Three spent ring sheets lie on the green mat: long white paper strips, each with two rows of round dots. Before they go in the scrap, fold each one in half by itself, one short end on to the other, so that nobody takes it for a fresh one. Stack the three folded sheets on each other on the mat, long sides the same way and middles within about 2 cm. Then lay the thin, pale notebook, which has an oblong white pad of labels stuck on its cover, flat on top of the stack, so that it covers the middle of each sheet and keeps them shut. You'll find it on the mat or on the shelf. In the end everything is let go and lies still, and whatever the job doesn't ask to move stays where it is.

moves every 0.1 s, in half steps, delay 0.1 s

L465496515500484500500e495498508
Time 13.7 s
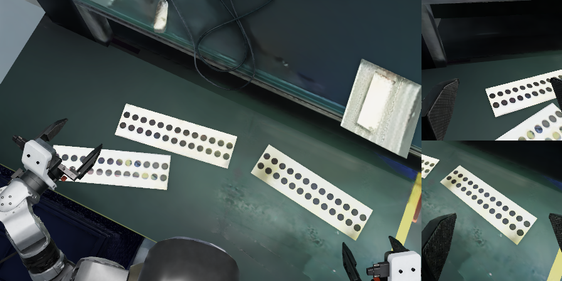C577 R571700253487558580599506512083e555692188 L442699302556525579582497442082e433709232

L388488543501450502500e485490524
L314478557500418500500e476482540
L318478543501420497500e478482538
L389488517501452496500e489490521
L456496503499480498500
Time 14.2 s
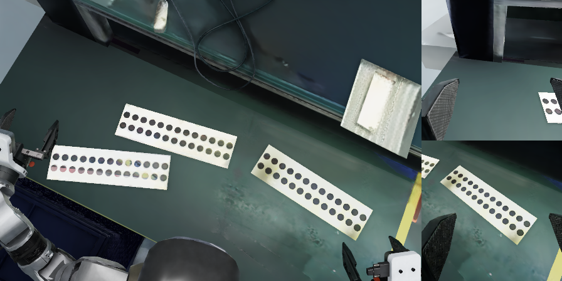C577 R571700253487558580599506511083e555692188 L417697310523526594597497477082e430706237

L487496500
L494494502
L498492501
L498492501
L498494501
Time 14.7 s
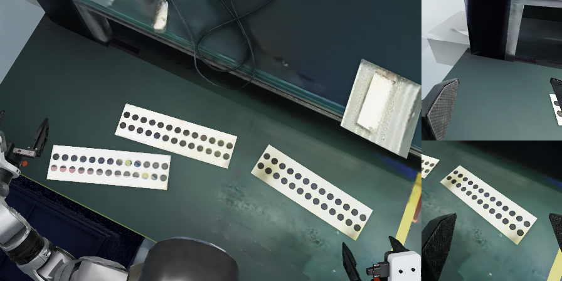C577 R571700253487558580599506511083e555692188 L413697310518526595598497482082e430706238

L501496502
hold
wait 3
R501502502e500502500
R498504505501500504500e499504504
R498510511504498505500e498510507
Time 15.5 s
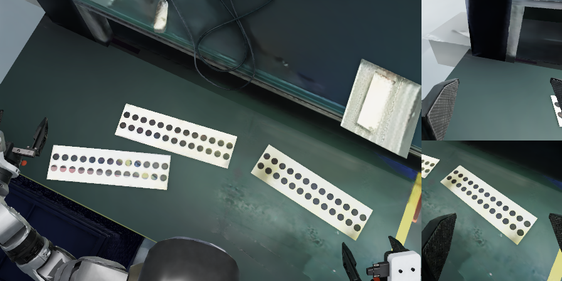C577 R571701253487558580599506512083e555693188 L413696310517526595598497483082e430706238

R494514519505498509500e498516513
R491520529507496512500e498520518
R486526537508496516500e499524522
R480532544509494518500e497528527
R472536551507492521500e496530531
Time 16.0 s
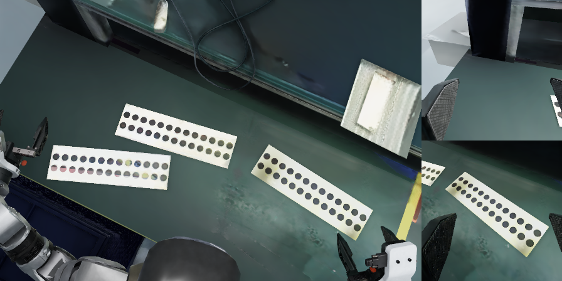C577 R569705258481553583598514514083e555696192 L413696310518526595598497483082e430706238

R464538558508488523500e497532537
R453542564508486523500e494532543
R440542570508482523500e492534548
R426542578508478523500e489534553
R411538583508474523500e489532559
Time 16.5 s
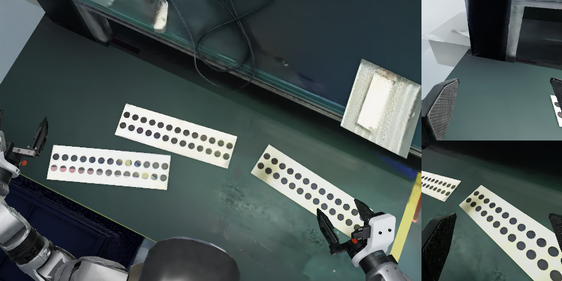C577 R560713271466543584593530523083e553704200 L413696310517526595598497483082e430706238

R396536582507472521500e486530562
R381530581506468517500e485526565
R365524579507464514500e482522568
R350518573508460510500e481518571
R338512563507458508500e477514572
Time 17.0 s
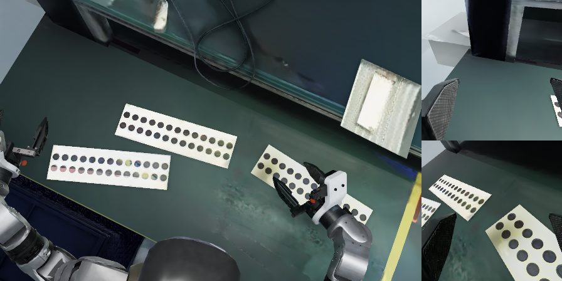C577 R538721289444533576581540542083e550709214 L413696310517526595598497483082e430706238

R329506551510456503500e473508573
R324500538510454498500e472504574
R323498523512452493500e471500572
R324496508515450488500e470494570
R329496492518450485500e469490567
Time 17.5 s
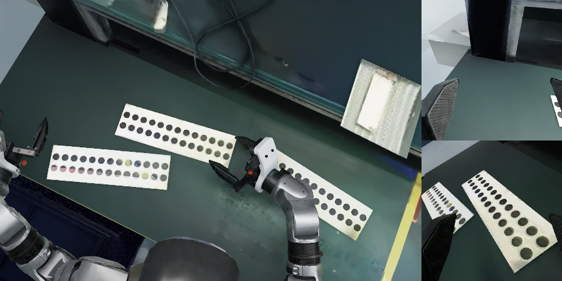C577 R503723299423529557564537567083e544711229 L413696310517526595598497483082e430706238

R337496478521452482500e467486563
R348498468523454481500e466484559
R362502460524456479500e467482555
R376506456526458478500e467480550
R391508452528460477500e468478546
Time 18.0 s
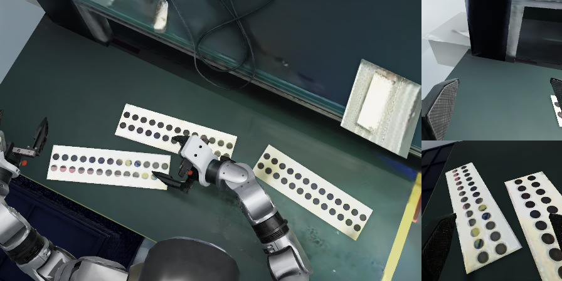C577 R473725295413536534543519588083e538708242 L413696310517526595598497483082e430706238

R406510451528462477500e470478541
R419512453527464480500e471478536
R431512457525468480500e473478531
R444510463524472483500e476480528
R457506469522476486500e480482522
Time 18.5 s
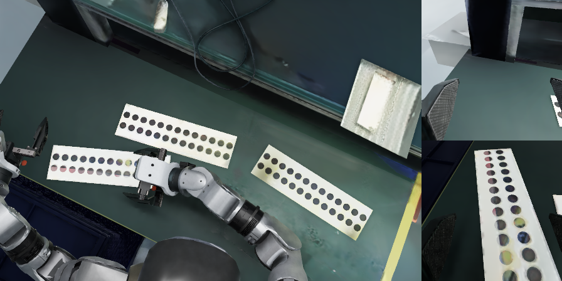C577 R456729286413546519521498598083e532704249 L413696310517526595598497483082e430706238

R465504474520480491500e483486519
R472498480517484494500e488488513
R478492487514488497500e489490510
R483488493508492499500e492494507
R486484497507496502500
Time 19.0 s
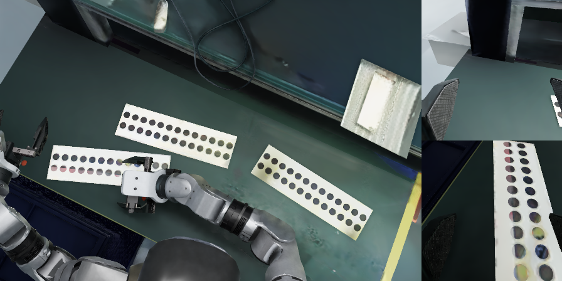C577 R452733282416552515511488599083e530702252 L413696310517526595598497483082e430706238

R487482498505496502500
R489482498505496502500
R489482498505496502500
R490484497
R496490499
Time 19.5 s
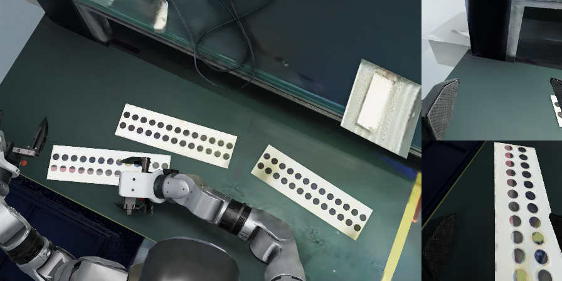C577 R451732282415551515509486599083e529702252 L413696310517526595598497483082e430706238

R498496501
hold
hold
hold
R499512503498502490460
R498524507498504477460
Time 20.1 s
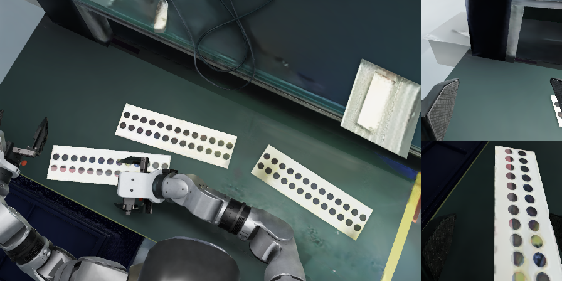C577 R450731282415551515509485598076e528701253 L413696310517526595598497483082e430706238

R501532508497506474466
R505538509495506470486
R507542508497506467495
R505538509497506469500
R508538505497506480500
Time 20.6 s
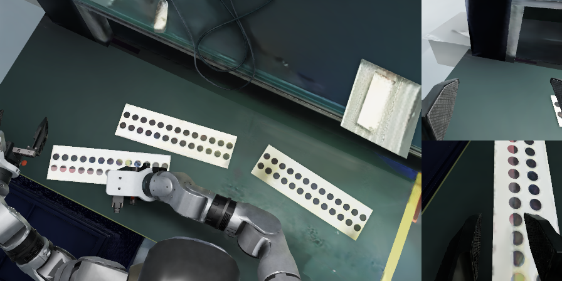C577 R449736283426566516508484598036e523698255 L413696310517526595598497483082e430706238

R510536505498504490500
R508534504
R503532501
R502522499497500499464
R508522499496502495464
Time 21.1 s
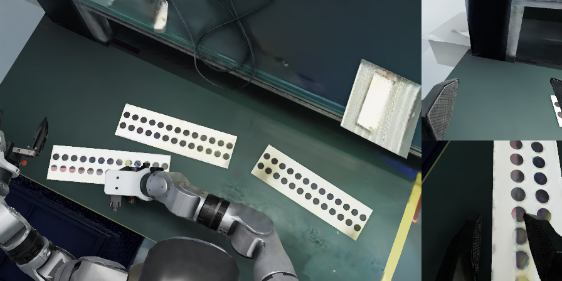C577 R449740284429569517508484598029e520698255 L413696310517526595598497483082e430706238

R515520501498504494478
R513518502498504494491
R515518501498504494491
R515518501497504492491
R515506501498504494491
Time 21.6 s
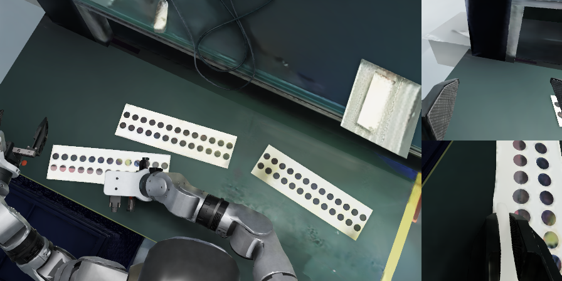C577 R448741283429568517508484598009e520698255 L413696310517526595598497483082e430706238

R513492502498502494491
R508478499
R504470501
R500462500
R490456497
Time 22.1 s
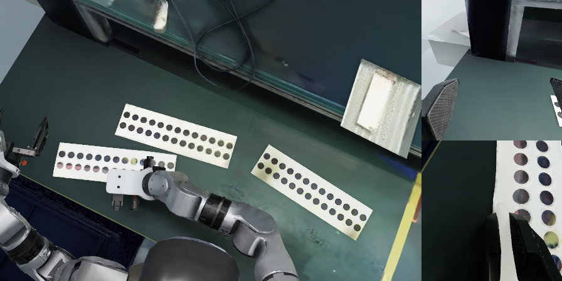C577 R452740284433572518509484598009e521697256 L413696310517526595598497483082e430706238

R490456497
R493456498
R493454498
R493454498
R493454498
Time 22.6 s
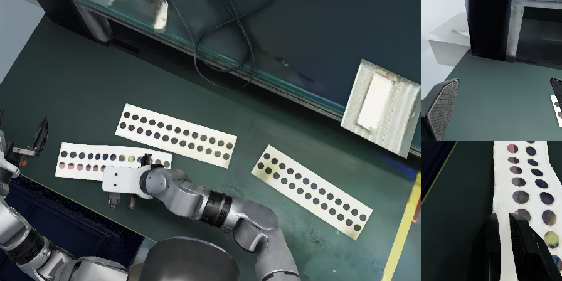C577 R451732284433572518509484598009e521695258 L413696310517526595598497483082e430706238

R493456498
R493468498
R493480498
R493486498
R491486499
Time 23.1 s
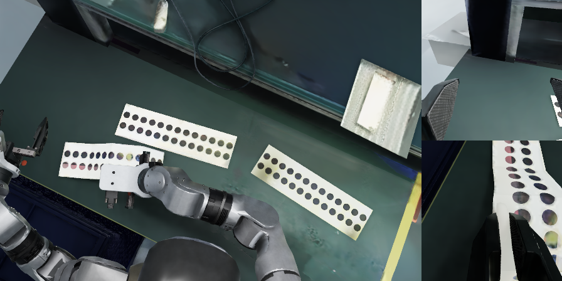C577 R451728284433572518509485598009e521693259 L413696310517526595598497483082e430706238

R493488498
R493488498
R493490498
R496494499
R498496501
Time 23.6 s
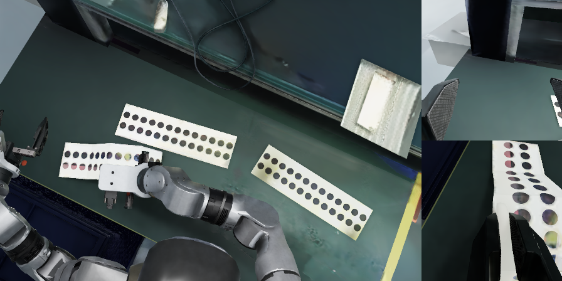C577 R451727284432571517509485598009e521693259 L413696310517526595598497483082e430706238

hold
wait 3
R505496502e504500501
R519488506497502503492e518500504
R542474510492504507492e541498507
R563458509489504510492e560494508
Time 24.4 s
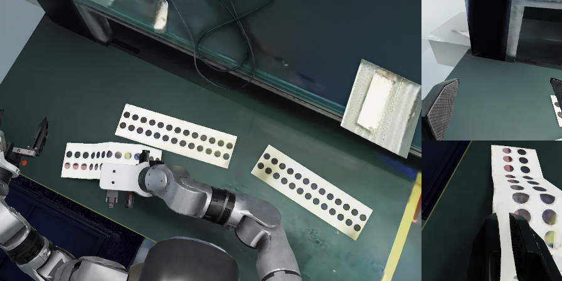C577 R453725285431570517509485598009e524693259 L413696310517526595598497483082e430706238

R578442504490500512492e577490506
R589432493491496512492e585484501
R596428482497494510492e591478493
R600430470499492504492e593474486
R595436457504490499492e588470479
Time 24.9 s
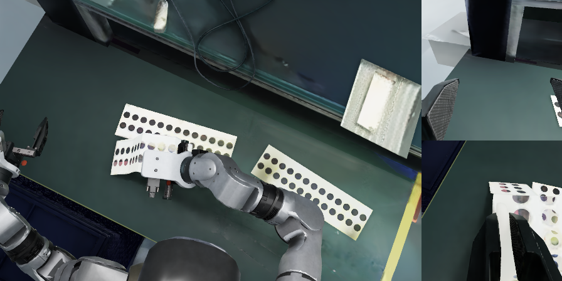C577 R472712286426566515511490599009e541690260 L413696310517526595598497483082e430706238

R588448449506488494492e578468474
R577464449507490491492e564470472
R559476457505492490492e549476476
R538488471502496493492e530484483
R519496487e512494491
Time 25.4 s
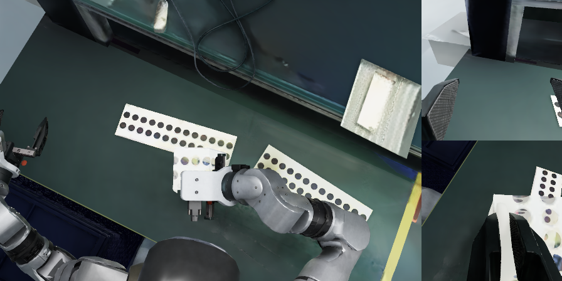C577 R489703276429569512502485599009e556683255 L413696310517526595598497483082e430706238

R508500499
R505502502
R506504504
R504504505
R504504505
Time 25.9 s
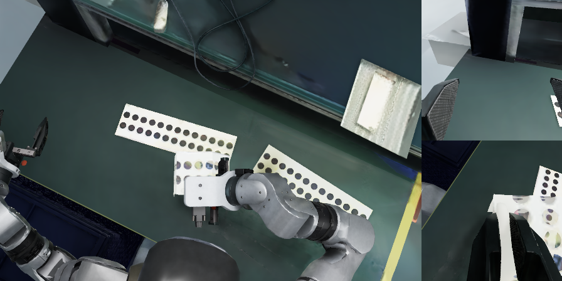C577 R490702275429570511501484599009e558683254 L413696310517526595598497483082e430706238

R504502505
R503502503
hold
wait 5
R492508503
R482516504
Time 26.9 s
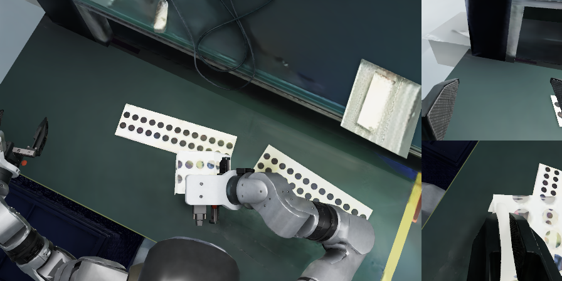C577 R491703275429570512502485599009e557683254 L413696310517526595598497483082e430706238

R474522505
R473524508
R483518506
R480512503
R475510501
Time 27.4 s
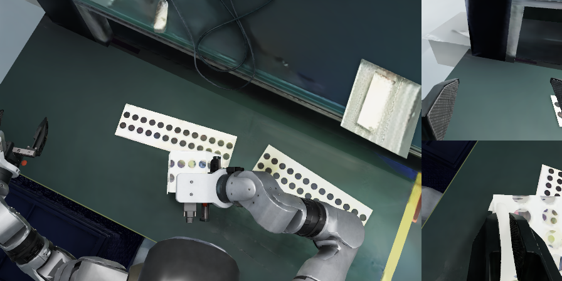C577 R487707276430570512503486599009e554685256 L413696310517526595598497483082e430706238

R468510499
R469512503
R473508501
R477514502
R479520501
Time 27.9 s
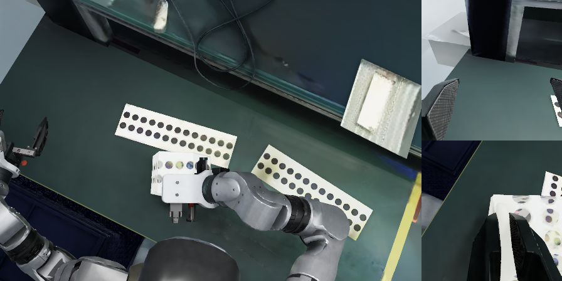C577 R480709276429570511502486599009e549687258 L413696310517526595598497483082e430706238

R477524502e487502505
R475526501e487504505
R473526495
R471524496
R479516495
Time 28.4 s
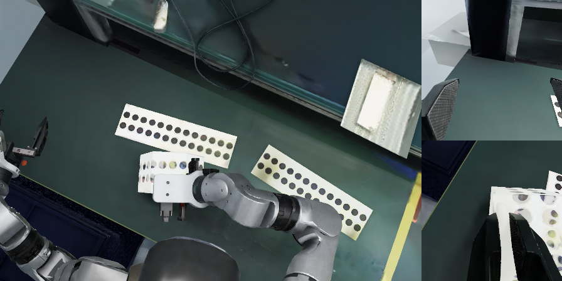C577 R476714277430570512503486599009e546689258 L413696310517526595598497483082e430706238

R483516500
R482520498
R478526497
R475526496
R475526496
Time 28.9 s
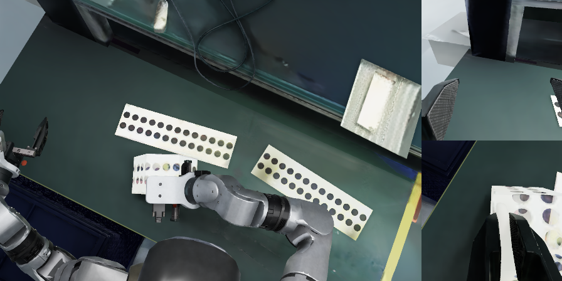C577 R473719277430571512503486599009e543691258 L413696310517526595598497483082e430706238

R476526498
R480520497
R473512497
R469508496
R463508497
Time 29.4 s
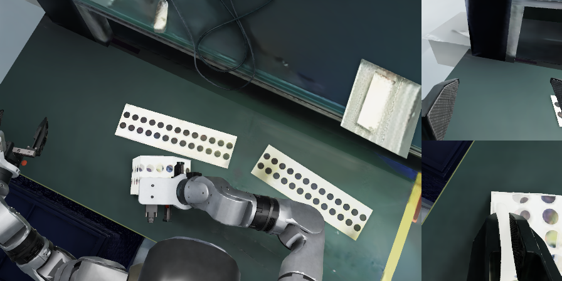C577 R468724277430571512503486599009e540693258 L413696310517526595598497483082e430706238

R463508498
R465508498
R469512496
R471514498
R473518497
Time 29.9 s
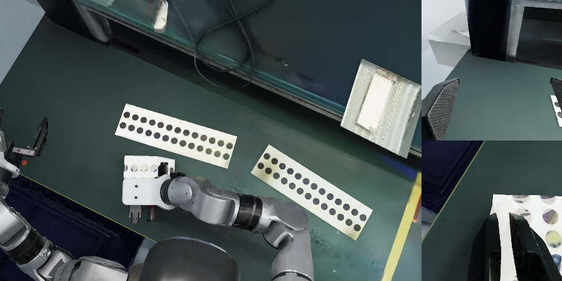C577 R460725277428569513503485599009e533694259 L413696310517526595598497483082e430706238

R473520497
R475520496
R476522498500500494492
R476522498500500494492
R476524498
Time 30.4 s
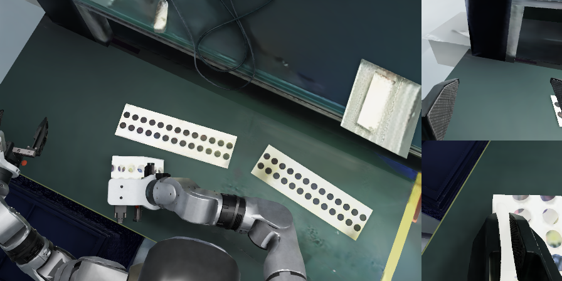C577 R453727277429569513503485599009e527695259 L413696310517526595598497483082e430706238

R475524496
R473522497
R466514493
R468518494
R470520494
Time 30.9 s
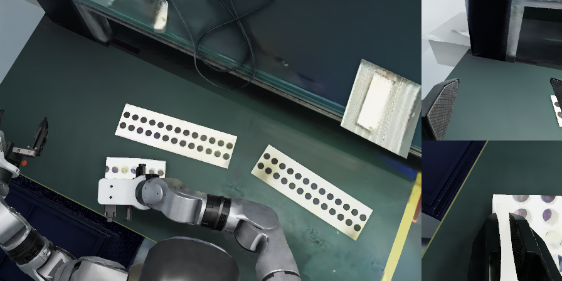C577 R449733278431571513504486599009e521695258 L413696310517526595598497483082e430706238

R469520492
R476512492
R480516490503494501492
R480522490503494501492
R477526489501494504492
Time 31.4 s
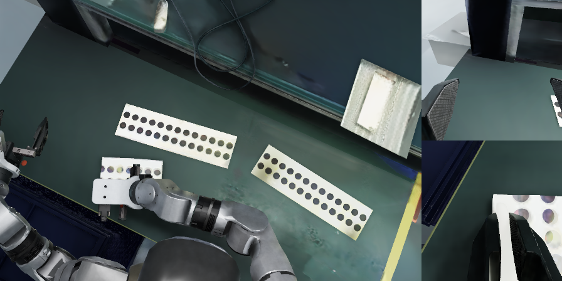C577 R445737278431571514505485599009e517696256 L413696310517526595598497483082e430706238

R481516490
R488504490501496502514
R490498489503494501510
R489496487503494501507
R489496487503494501500
